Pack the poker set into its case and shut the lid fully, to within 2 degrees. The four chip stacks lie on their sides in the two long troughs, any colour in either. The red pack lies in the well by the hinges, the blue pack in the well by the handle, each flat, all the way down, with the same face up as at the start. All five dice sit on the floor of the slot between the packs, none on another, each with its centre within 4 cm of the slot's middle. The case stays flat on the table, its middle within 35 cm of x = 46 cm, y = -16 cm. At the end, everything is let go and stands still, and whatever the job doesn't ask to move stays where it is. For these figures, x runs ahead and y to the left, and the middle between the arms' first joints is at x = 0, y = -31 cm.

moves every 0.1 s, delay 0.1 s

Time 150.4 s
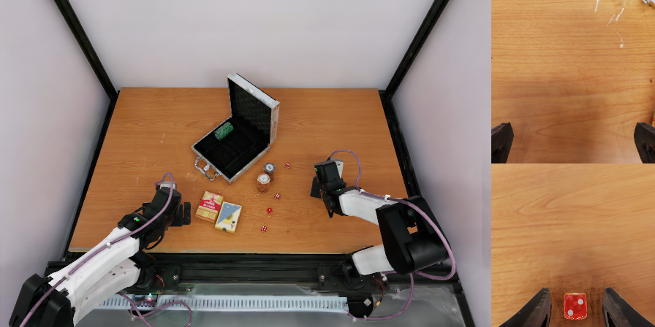C558 R566733371515577562597499477036 L438728347498580560600501502088

L494497507504497499500
L496497506504498499500
L497496506504498499500
L497496507504497499500
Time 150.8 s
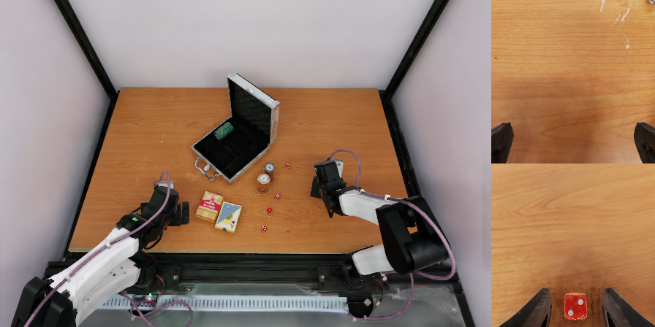C558 R566733371515577562597499477036 L437728348498580560600501502088

L497496507504497499500
L497496506504497499500
L497495506504497499500
L497496506504497499500
L497496506503497499500
L497496506504497499500
L497496506504497499500
L497495506504497499500
L497496506504497499500
L497496506504497499500
L497496506504497499500
L497496506503497499500
L497496506503497499500
L497497506503497499500
L498496505503498499500
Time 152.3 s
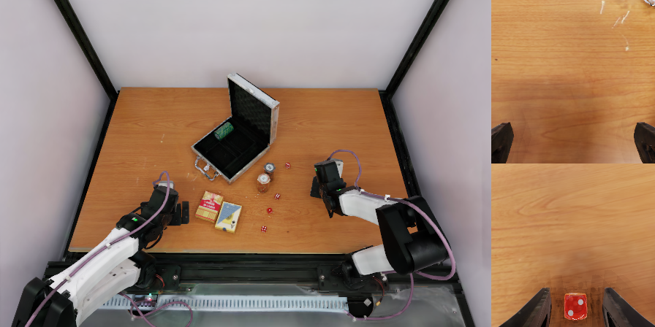C558 R566733371515577562597499477036 L436728348498580560600500502088

L498496505503498499500
L498496505503498500500
L498497505503498500500
L497497505503498500500
L498496505503498499500
L497497504503498500500
L497497504503498500500
L495497505503497500500
L494498505502497500500
L492498506502497500500
L492498507502497500500
